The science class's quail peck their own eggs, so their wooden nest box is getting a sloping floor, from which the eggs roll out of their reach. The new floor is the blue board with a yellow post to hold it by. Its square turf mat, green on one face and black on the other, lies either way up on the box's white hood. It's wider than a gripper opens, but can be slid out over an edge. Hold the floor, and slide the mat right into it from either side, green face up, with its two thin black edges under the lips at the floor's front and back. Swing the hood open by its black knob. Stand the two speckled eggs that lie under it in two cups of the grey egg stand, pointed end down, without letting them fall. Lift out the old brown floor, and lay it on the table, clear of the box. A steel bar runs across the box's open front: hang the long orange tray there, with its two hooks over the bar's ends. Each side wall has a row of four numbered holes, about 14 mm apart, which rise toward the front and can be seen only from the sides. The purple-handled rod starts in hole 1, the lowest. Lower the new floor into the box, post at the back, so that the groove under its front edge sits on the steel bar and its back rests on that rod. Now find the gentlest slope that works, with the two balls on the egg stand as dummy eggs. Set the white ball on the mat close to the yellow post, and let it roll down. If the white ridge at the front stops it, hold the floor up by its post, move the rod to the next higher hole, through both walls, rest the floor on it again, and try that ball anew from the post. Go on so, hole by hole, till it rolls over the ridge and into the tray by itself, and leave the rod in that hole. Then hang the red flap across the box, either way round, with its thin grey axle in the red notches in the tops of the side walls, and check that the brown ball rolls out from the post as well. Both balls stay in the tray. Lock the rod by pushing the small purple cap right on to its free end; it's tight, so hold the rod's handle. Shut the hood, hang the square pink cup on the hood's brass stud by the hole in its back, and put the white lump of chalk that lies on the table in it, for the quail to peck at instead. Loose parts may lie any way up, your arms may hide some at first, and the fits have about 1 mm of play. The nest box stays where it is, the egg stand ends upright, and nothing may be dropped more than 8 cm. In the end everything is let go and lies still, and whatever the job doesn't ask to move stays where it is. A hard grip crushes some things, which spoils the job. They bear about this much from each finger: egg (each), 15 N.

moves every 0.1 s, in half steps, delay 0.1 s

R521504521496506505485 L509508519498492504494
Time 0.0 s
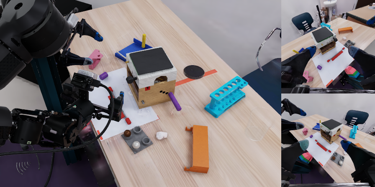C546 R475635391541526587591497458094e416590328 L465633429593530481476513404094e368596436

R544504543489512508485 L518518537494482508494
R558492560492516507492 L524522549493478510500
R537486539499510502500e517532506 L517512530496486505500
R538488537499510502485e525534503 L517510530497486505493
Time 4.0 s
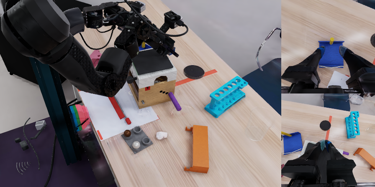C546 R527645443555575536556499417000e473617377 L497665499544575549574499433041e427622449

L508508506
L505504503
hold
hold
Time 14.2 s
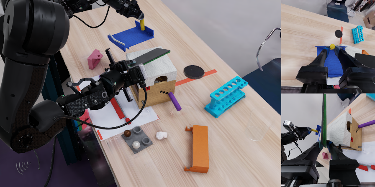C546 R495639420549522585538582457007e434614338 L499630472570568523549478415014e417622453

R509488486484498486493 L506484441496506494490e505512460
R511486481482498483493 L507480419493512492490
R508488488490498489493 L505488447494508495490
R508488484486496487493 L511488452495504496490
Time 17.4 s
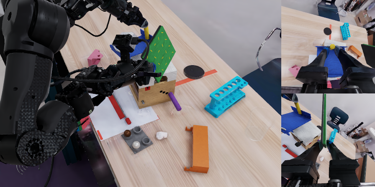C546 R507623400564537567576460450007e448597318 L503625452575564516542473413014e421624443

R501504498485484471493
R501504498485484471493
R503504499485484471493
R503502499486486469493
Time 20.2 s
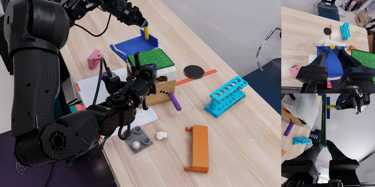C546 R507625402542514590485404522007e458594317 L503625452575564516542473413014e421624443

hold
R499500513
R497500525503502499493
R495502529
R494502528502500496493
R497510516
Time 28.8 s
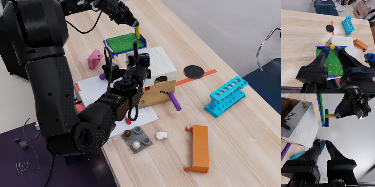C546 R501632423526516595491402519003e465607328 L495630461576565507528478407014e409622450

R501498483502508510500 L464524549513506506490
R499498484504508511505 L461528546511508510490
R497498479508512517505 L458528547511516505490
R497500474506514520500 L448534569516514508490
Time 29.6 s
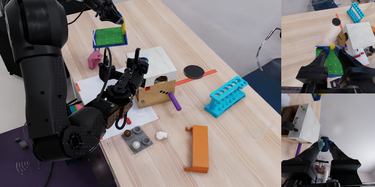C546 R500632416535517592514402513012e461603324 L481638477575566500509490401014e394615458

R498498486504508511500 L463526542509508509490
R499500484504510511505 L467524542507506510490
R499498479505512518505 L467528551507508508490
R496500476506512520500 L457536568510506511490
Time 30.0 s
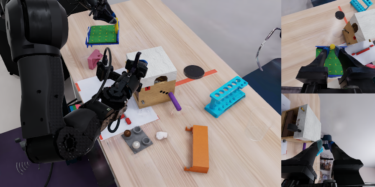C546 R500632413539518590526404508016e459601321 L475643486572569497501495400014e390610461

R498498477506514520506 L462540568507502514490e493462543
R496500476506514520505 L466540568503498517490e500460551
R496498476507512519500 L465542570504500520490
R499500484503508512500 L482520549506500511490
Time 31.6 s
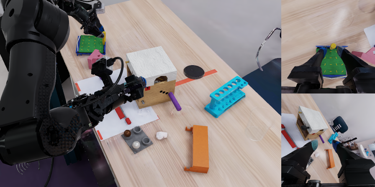C546 R497633394556534575574438473042e456584313 L459673507565576501503498400029e395604473

R491500467508520530507 L496502503e500484513
R491500467508518530505 L496502503e501482516
R490500469508518530507 L495500506503504504500
R490502469508518530505e463474494 L501496507
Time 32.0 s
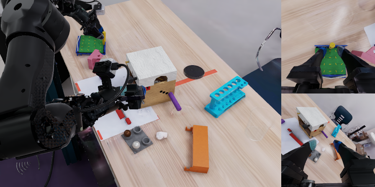C546 R496633387558542569580458458051e455577311 L459674507564577500503498400030e395603474

R491502467510518531508e432486495
R495500464510522531505
R496500467507520528507
R499498473505516522505e416510518 Le501486512
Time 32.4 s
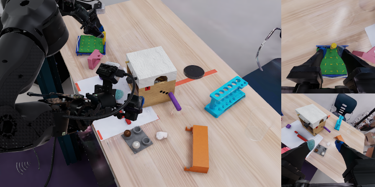C546 R494634381556551565581479446060e443574311 L459673507564577500502499400030e395602475

R501498478505514518500 Le500484513
R503496488503508508500
R500498491503506508505e465510514 L501498503
R495500487503508512505e458512518 L500500500
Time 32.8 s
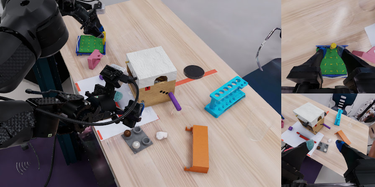C546 R493634377555555562579490439065e433576313 L459673507564577500502499400030e395601476

R503496484506512511500
R502496486506510511500
R499498488502506510500e473512516
R499500493499502506500e475514515
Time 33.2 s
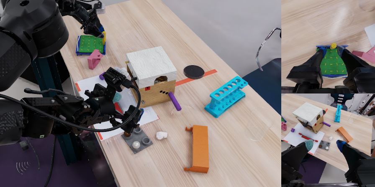C546 R492634374554558561576499434069e427577316 L459673507564577500502498400030e395601476

R507494499 Le501490507
R504496502 Le501490507
hold
hold
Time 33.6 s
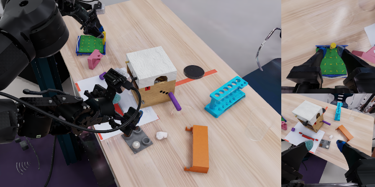C546 R492634373553559560575500434069e424578317 L459674507564577500502498400030e396600477

hold
hold
hold
hold
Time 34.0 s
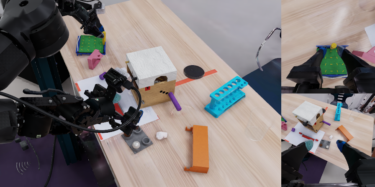C546 R493634373553559560575500434069e424578317 L459673507564577500502499400030e395599477

L483472499
L466446497500498500500
L495432496500492500500
L535436492496486500500
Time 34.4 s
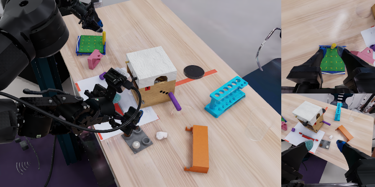C546 R493634373553559560575500434069e424578317 L458666509566575503507498400030e392594479

L575428486493484492508
L587422492494482489508
L591422485494484489507
L589426475496486489500
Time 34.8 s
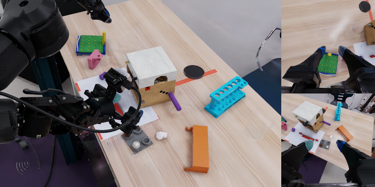C546 R493634373553559560575500434069e424578317 L469653508567574510521494402038e392590481

L562450447497494492500
L539472426
L519492416497504501500
L509502414497504505500
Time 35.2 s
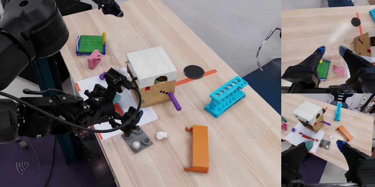C546 R493634374553559560575500434069e424578317 L480644500569571514527493404040e394592481

L508502411497504505500
L509502409497506505500
L508500435496506503500
L511496439497504501500
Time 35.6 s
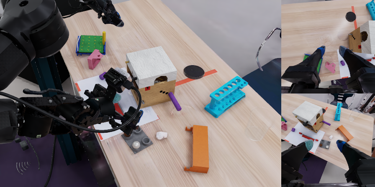C546 R493634374553559560575500434069e424578317 L481645485566574513526494404040e394595479

L510496432501502503500
L513496411496504503500
L512494437496504500500
L514490438496504500500e515538476
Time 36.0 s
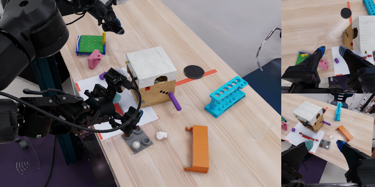C546 R493634374553559560575500434069e424578317 L482645474563576513526495403040e397600477

L512494433e522548468
L516494408493504501500
L512496433493504501500
L514490436496504498500e523540464
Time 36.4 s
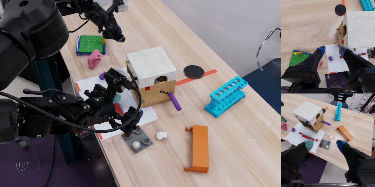C546 R493634374553559560575500434069e424578317 L483645462561578513525496403040e401607473

L512492433500502500500e528546454
L513494407492504503500
L508496431492504503500
L515488439e525534452
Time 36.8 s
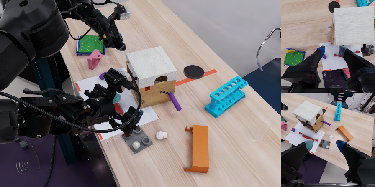C546 R493634374553559560575500434069e424578317 L484645450559580513524498403040e407614466

L512492433500502500500e528540436
L506498406493504506500
L504502429491504505500
L511496439495502502500e518522438
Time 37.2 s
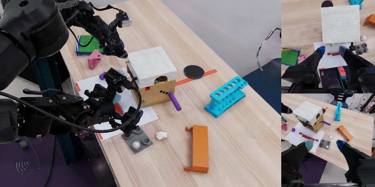C546 R493634374553559560575500434069e424578317 L486644438558581512523498403040e412620457

L509496442499500502500e516524424
L502502424493502506500
L499504436495504506500
L501500456496504505500e499508440
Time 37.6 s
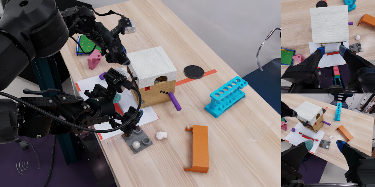C546 R493634374553559560575500434069e424578317 L488643429557581513523500403040e416623446

L504504469e489506438
L499512469494498504500
L496514471496500505500
L501508478e488498455
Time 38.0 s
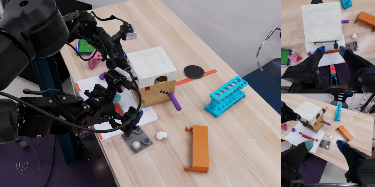C546 R493634374553559560575500434069e424578317 L488644423556582512523499403040e416624437

L500508480e486498449
L496512476494498504500
L497512479496500505500
L500506487
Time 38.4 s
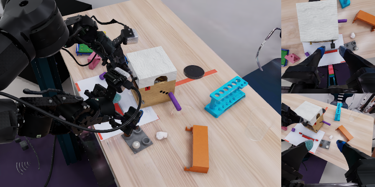C546 R493634374553559560575500434069e424578317 L489645420555582512522499403040e414624431

L499502493e495496478
L498500495e493498481
L496504494
L497502496
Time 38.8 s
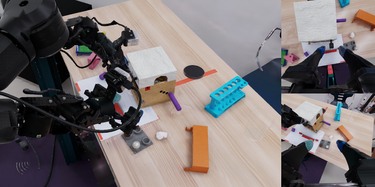C546 R493634374553559560575500434069e424578317 L489646419555583511522499402040e414624429

hold
hold
hold
hold
hold
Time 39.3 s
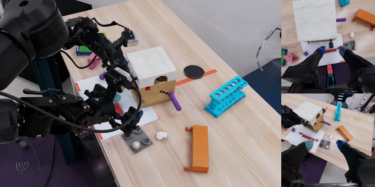C546 R493634374553559560575500434069e424578317 L489646419555583511522498403040e413624428

L498516499
L497530501
L493536501
L492532503
L495524502
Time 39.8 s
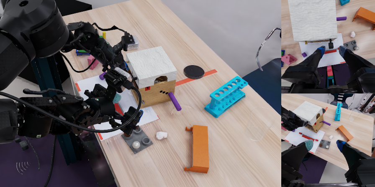C546 R493634374553559560575500434069e424578317 L489650418556582511522498402040e412624429

L498520504
L502516505
L505516504
L506516505
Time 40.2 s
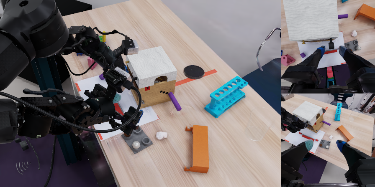C546 R493634374553559560575500434069e424578317 L489654418555583511522498402040e411624429

L505514504
L505506504502500501494
L503502504502500501494
L503500504501500498488
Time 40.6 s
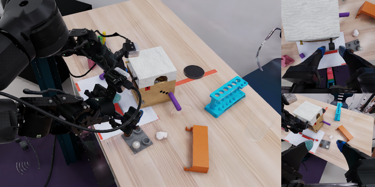C546 R493634374553559560575500434069e424578317 L489656419554583511522498402037e411624429

L501500503500500500488
L501500503500500500488
L501500503500498500488
L502500501500498500488
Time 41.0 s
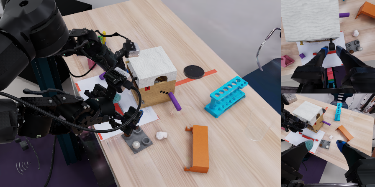C546 R493634374553559560575500434069e424578317 L489656419554583511522498402020e411624429

L502500501500500500490
L502500501500500500490
L500500500500500500494
L500500500500500500494
